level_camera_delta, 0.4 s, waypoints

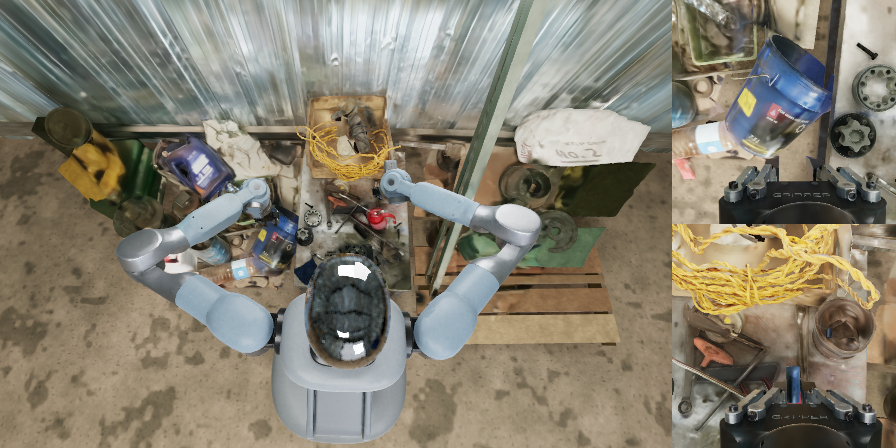R 179 1187 563, -4 95 32, 100 2 7, 15. L -253 1225 444, 0 100 -1, 100 0 4, 30. Camera 1388, 0 94 35, 100 0 0

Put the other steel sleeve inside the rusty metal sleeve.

R575543577502488499485 L500500500500500500499
